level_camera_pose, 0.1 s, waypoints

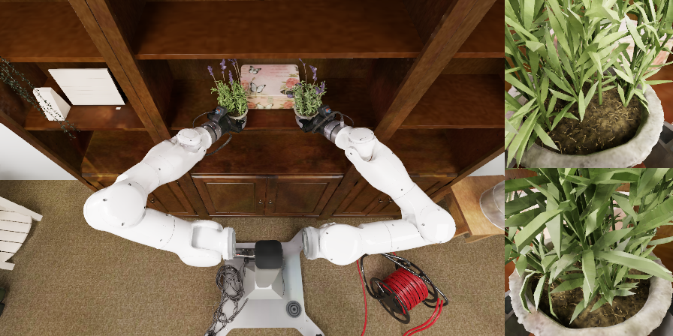R 205 833 707, -46 39 80, 86 -1 50, 73. L -77 827 708, 47 38 79, 86 -1 -51, 77. Camera 1264, -1 87 49, 100 1 0
R551708427454539580586499550073 L481707427547538579586499449077

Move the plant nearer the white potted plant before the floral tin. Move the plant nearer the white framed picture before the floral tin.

R541708427451538579585499553032 L491707427550537578584499446036
